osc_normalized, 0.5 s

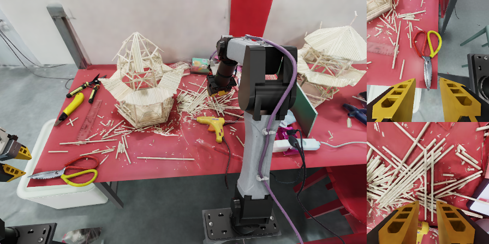R 472 -323 61, 20 3 -98, 15 -99 0, 26. L 180 295 88, 3 -61 -79, -100 -7 1, 40. Camera -83 -118 589, 61 -8 -79, -9 -100 4

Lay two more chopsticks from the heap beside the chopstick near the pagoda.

[0.139, 0.015, -0.078, -0.005, -0.012, -0.006, 0.32, 0.000, 0.000, 0.000, 0.000, 0.000, 0.000, 0.13]
